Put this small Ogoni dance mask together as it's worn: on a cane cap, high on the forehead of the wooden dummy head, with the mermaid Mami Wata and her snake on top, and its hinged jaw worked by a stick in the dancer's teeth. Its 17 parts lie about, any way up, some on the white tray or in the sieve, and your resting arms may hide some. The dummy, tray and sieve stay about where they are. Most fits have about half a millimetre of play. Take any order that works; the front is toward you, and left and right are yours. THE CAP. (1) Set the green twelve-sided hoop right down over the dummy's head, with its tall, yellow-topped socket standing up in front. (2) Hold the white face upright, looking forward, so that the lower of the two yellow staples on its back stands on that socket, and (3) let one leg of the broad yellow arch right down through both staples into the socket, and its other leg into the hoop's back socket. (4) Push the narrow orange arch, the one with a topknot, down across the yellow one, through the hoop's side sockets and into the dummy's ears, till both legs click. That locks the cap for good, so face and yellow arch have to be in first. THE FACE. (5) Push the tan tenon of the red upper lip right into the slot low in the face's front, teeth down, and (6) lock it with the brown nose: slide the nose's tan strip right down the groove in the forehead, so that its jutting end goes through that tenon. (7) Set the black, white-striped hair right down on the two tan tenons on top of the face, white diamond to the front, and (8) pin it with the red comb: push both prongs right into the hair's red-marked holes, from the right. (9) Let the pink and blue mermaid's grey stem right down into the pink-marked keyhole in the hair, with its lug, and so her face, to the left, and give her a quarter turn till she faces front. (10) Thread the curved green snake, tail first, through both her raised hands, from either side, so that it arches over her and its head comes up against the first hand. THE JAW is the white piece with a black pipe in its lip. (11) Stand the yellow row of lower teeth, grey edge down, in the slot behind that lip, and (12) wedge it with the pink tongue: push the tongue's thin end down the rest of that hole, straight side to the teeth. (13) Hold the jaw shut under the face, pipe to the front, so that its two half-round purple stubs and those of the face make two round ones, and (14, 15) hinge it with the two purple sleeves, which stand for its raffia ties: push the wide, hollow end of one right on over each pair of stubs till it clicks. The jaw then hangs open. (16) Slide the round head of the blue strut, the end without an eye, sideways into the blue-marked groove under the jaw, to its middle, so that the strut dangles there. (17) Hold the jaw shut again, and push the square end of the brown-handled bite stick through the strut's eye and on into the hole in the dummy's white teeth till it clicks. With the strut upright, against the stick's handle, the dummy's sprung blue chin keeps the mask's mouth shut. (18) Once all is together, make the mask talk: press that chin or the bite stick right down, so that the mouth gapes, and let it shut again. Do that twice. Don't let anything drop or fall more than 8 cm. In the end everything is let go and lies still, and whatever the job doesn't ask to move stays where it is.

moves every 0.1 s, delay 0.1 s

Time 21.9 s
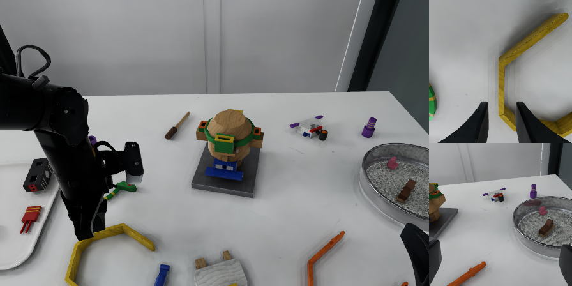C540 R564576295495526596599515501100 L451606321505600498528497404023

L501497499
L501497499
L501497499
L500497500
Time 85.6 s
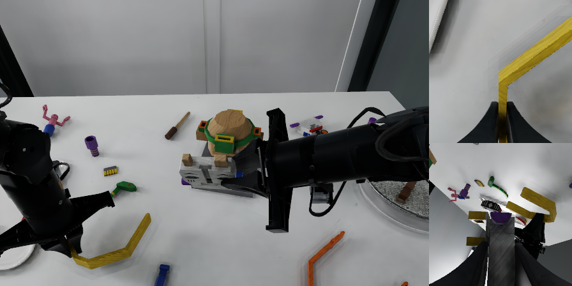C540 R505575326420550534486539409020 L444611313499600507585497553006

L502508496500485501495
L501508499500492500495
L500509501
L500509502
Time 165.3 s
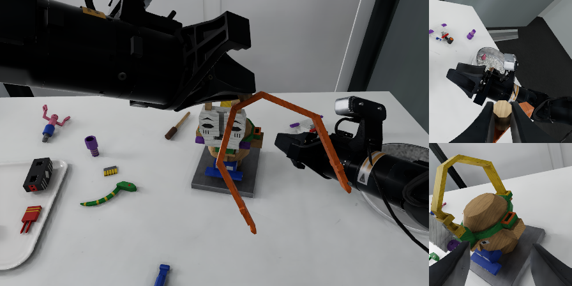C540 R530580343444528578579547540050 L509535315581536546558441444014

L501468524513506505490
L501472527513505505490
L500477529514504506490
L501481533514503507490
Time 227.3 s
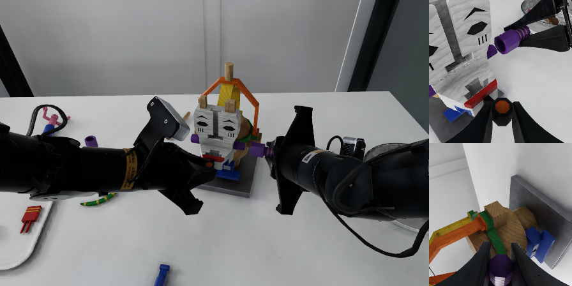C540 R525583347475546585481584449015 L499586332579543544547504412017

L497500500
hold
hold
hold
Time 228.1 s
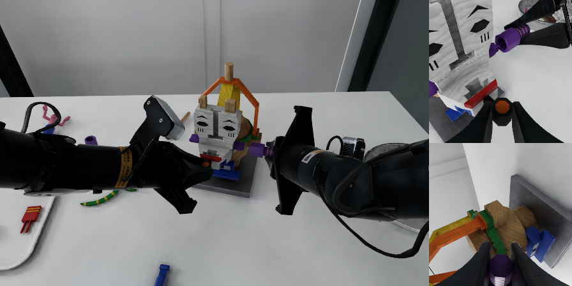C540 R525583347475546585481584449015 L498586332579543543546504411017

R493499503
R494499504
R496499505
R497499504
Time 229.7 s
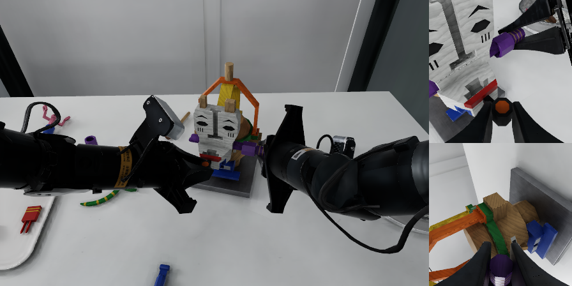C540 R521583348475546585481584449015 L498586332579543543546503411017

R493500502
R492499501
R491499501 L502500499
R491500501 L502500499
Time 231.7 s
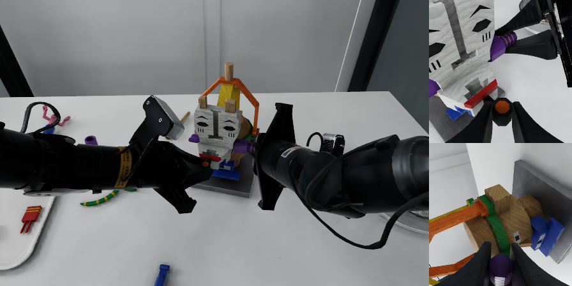C540 R518582349474545585482585450015 L498586332579543543546503411017

R494499500
R494499500
R494499500
R494498500
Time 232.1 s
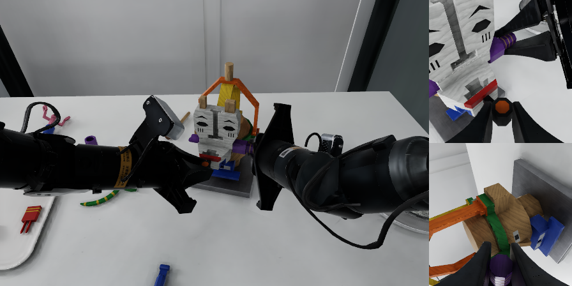C540 R518583349475545586481585450015 L498586332579543543546503411017

R494498500
R494499500
R494499500
R494499500
R494498500 L500500500500500500517
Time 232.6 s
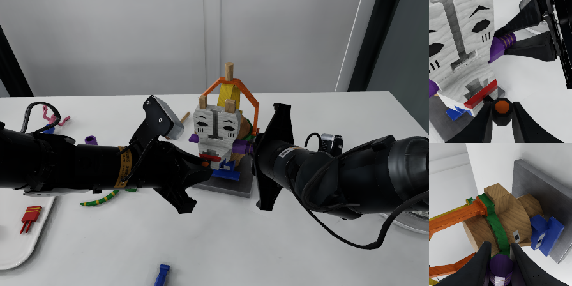C540 R518582349475545586481585450015 L498586332579543543546503411017

R494499500 L500500500500500499517
R494499500 L492495496500500500513
R494498500 L484492491
R494499500 L471489490501497499500
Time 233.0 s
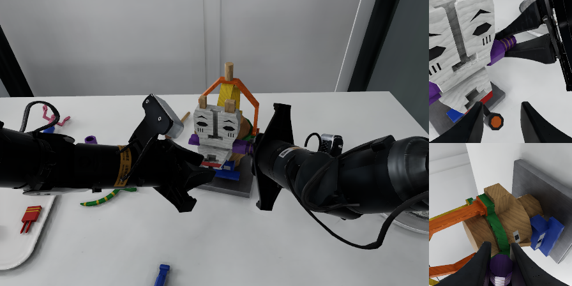C540 R518583349475545586481585450015 L497584332580542544547504412033

R494499500 L461490492502495498500
R494499500 L470494494501495498500
R494498500 L471501503501494499500
R494498500 L468507511501492500500
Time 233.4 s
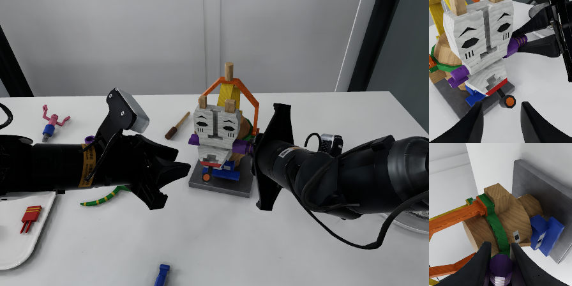C540 R518583349475545586481585450015 L487581331578539549552504415033

R494499500 L462509517501489499500
R494498500 L471508513500491500500
R494498500 L472512513499491500500
R494498500 L470515516499490499500
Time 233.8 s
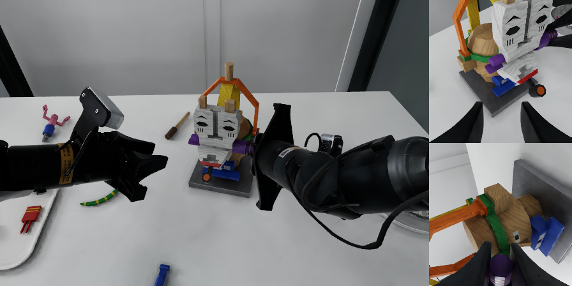C540 R518583349475545586481585450015 L477582337572537558561505421033

R494498500 L464518519499489499500
R495498500 L472514513499492499500
R494499500 L473514513499492499508
R494499500 L470515515499491498508
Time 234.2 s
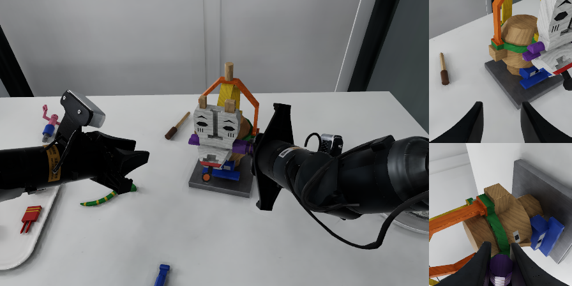C540 R518583349475545586481585450015 L468585343566536566569505428036

R495498500 L464517519498489498500
R494498500 L473514513498492498500
R494499500 L474513513499492498500
R494498500 L471513517501491498500
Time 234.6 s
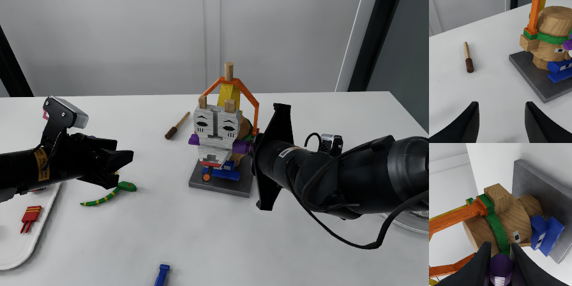C540 R518583349475545586481585450015 L458589349560536572576502435040

R494498500 L465514521502489497500
R494499500 L473510516502492498500
R494499500 L474510516502492497500
R494498500 L471512518503491497500
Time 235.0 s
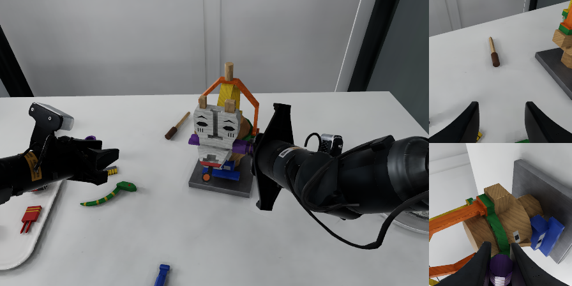C540 R518583349475545586481585450015 L449593355553533578583501444040

R494498500 L465514521503490496500
R494499500 L473511515503492498500
R494498500 L476511514504493498500
R494498500 L477511514504493498500
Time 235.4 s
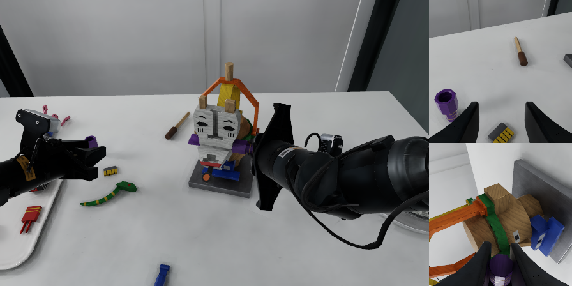C540 R518583349475545586481585450015 L440598361546529584588500452040

R494498500 L476512514504493498500
R494499500 L478510512504493498500
R494498500 L483508509503495499500
R494498500 L487507507504495499500
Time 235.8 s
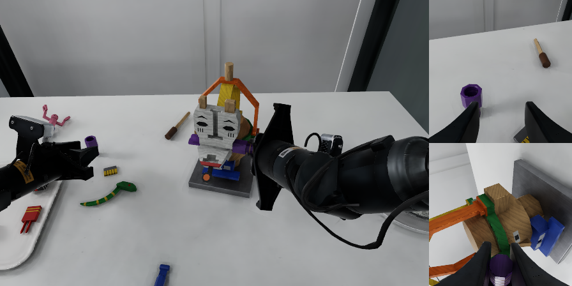C540 R518583349475545586481585450015 L434601365541525588591499458040

R494498500 L489506506504496500500
R494498500 L490505505503496500500
R494498500 L491504505503497500500
R494499500 L491504504503497500500
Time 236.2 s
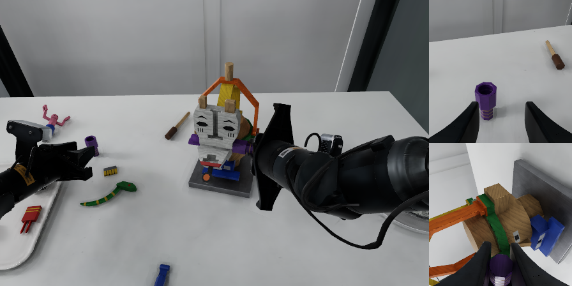C540 R518583349475545586481585450015 L431603368536522591593501463040

R494498500 L491505504503497500500
R494498500 L491505503503497500500
R494499500 L493503502
R494498500 L496501500
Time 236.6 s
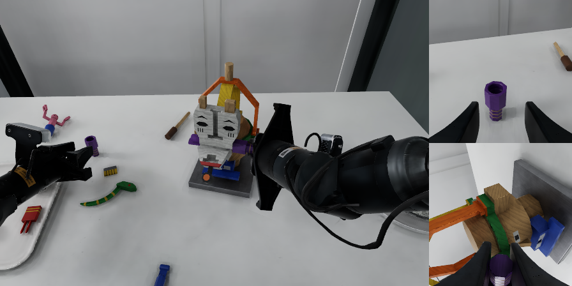C540 R518583349475545586481585450015 L429605369534519592594502465040

R494498500 L497500499
R494498500 L498501499
R494499500 L498501499
R494499500 L498501499
R495498500 L498501499
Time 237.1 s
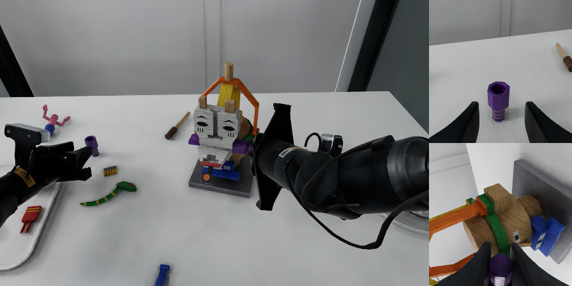C540 R518583349475545586481585450015 L429605369534518592594502466040

R494498500
R494499500
R494498500
R494498500
R494499500
R494499500 L502502504499503500500
R494498500 L503503509499506501500
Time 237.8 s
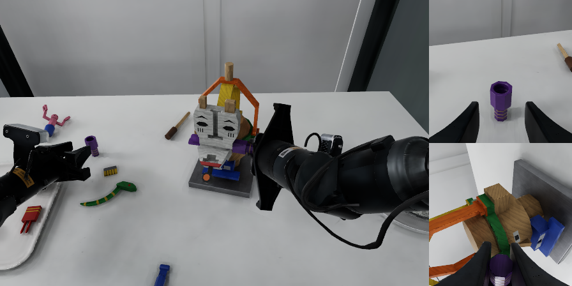C540 R518583349475545586481585450015 L428605369533518593594502466040

R494498500 L504503513500509501500
R494499500 L504505514499510501500
R494499500 L505506513498507500500
R494498500 L506506512498504500500
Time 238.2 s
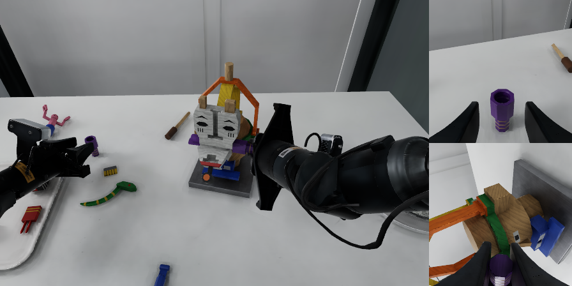C540 R518583349475545586481585450015 L429605374542517589590504457040

R494498500 L505505510
R494498500 L506505509
R494498500 L507504508
R494498500 L507504508
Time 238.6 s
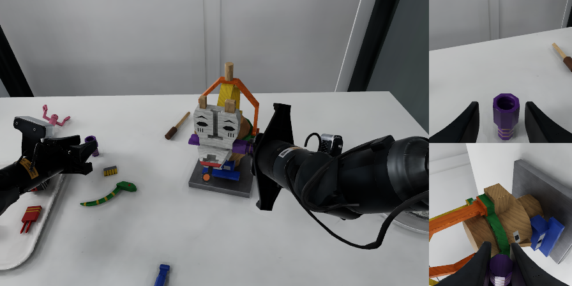C540 R518583349475545586481585450015 L430606377543517589590504456040

R494498500 L506503508
R494499500 L504503508
R494498500 L503502506
R494499500 L502502504
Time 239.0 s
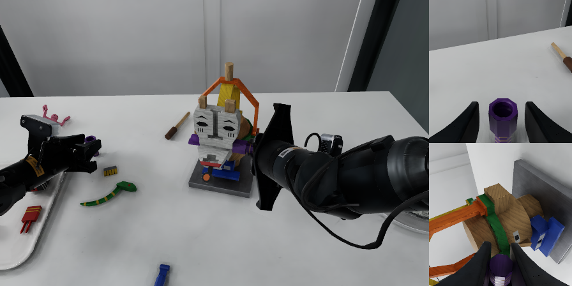C540 R518583349475545586481585450015 L431607378543518588589504455040

R494499500 L502501502
R494498500 L501501502
R494498500 L501501502
R494498500 L501501502
R494498500
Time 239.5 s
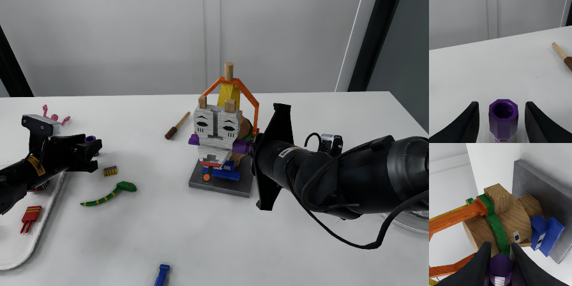C540 R518583349475545586481585450015 L431607379543518588590503456040

R494499500
R494498500 L500500501500500500460
R494498500 L500500500500500500460
R494499500 L500500500500500500476
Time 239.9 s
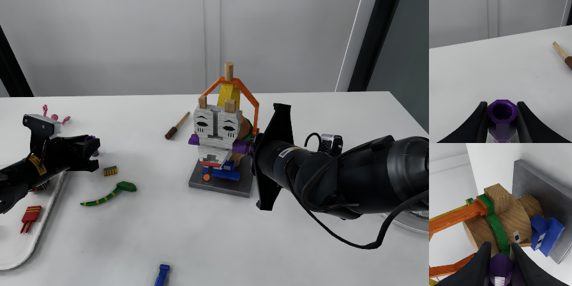C540 R518583349475545586481585450015 L431608379543519588590503456024

R494498500 L500500500500500500477
R494499500 L500500500500500500477
R494499500 L500500500500500500477
R494498500
R494498500
R494498500
R494498500
R494498500
R494498500
R494498500
R494498500
R494498500 L502492498499500503490
R494498500 L503484495498499505490
R494499500 L508481488495499512490
R494498500 L513482482493498517490
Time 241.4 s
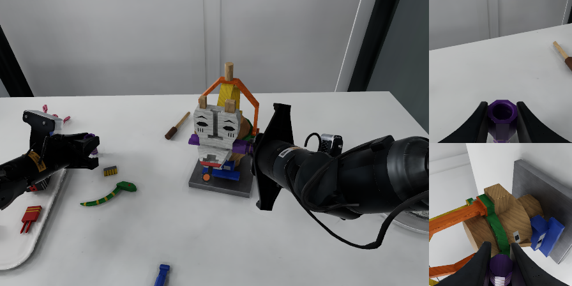C540 R518583349475545586481585450015 L432604378541523588590506457024

R494498500 L516489476491499521490
R494498500 L518494471489500523490
R494498500 L517499468488501523490
R494498500 L517501466487502523490
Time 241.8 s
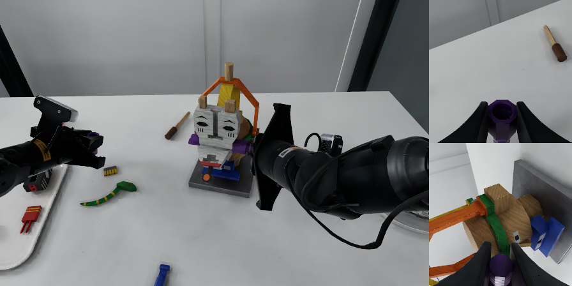C540 R518583349475545586481585450015 L438600370534542584586522455024

R494498500 L516504465487504522490
R494498500 L515505464486504521490
R494499500 L514507464485505521490
R494498500 L513507463485506520490
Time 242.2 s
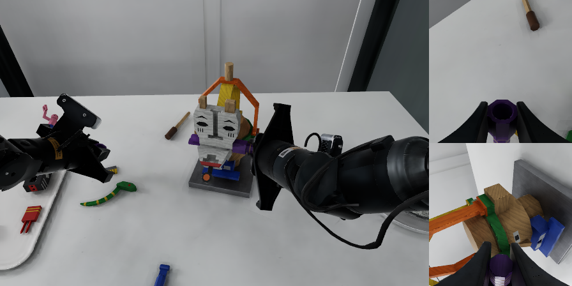C540 R518583349476545586481585450015 L444601361526559576578533447024

R494498500 L511508463485507519490
R494498500 L510508463484508519490
R494498500 L509508463484510518490
R494498500 L510506464483511518490
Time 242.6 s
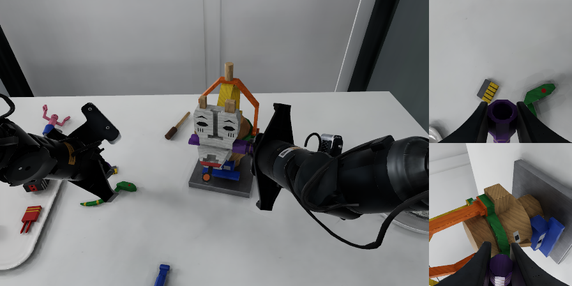C540 R518583349476545586481585450015 L448604349517576563566538435024

R494499500 L511504466484512516490
R494498500 L510503468484512515490
R494498500 L509503469484514514490
R494498500 L508503470483514513490
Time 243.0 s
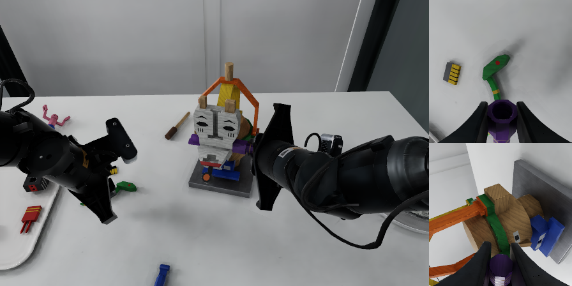C540 R518583349476545586481585450015 L451606337510589545550534421024

R494498500 L508504471482515512490
R494498500 L508505473482515511490
R494498500 L506509476480514511490
R494498500 L505511478479513510490
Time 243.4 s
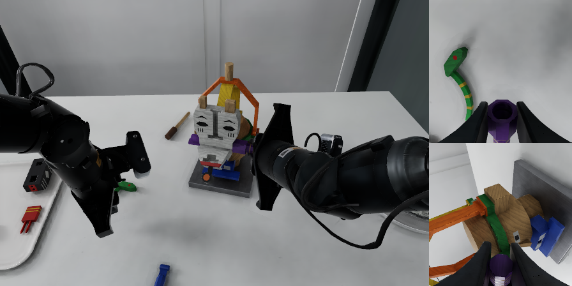C540 R518583350476545586481585450015 L454606329504597526534523409024

R494498500 L502513483478512509490
R494498500 L500515486477511508490
R494498500 L499511491484508505490
R494498500 L498510493490504503490
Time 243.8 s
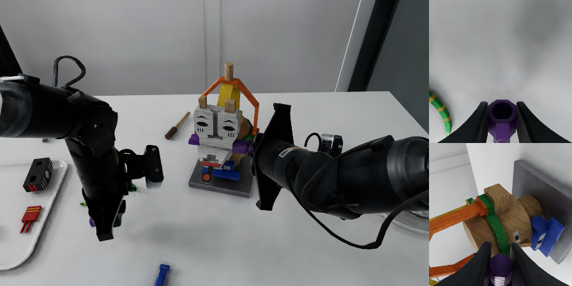C540 R518583350476545586481585450015 L456610324498600501520502402024

R494498500 L497509496496502501490
R494499500 L497510498
R494498500 L497510498
R494498500 L497512498
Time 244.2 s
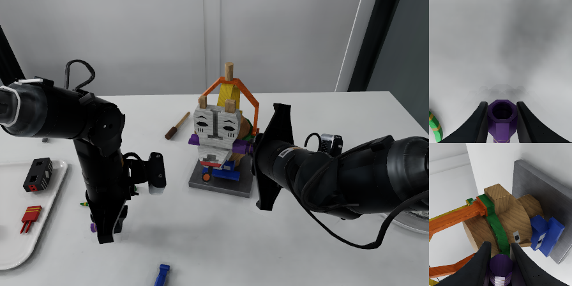C540 R518583350476545586481585450015 L456612324497600498519499402024

R494498500 L497513498
R494498500 L497511497
R494498500 L497507497
R494498500 L496505497
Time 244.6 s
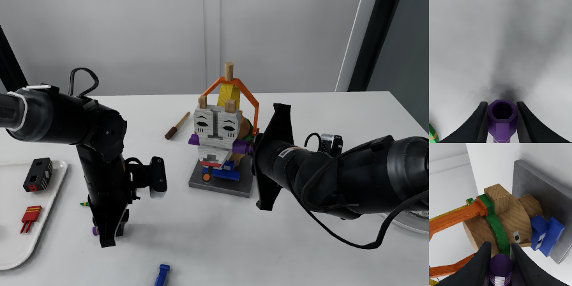C540 R518583350476545586481585450015 L456614324497600498519499402024

R494498500 L496504497
R494498500 L496504497
R494498500 L497504497
R494498500 L497503498
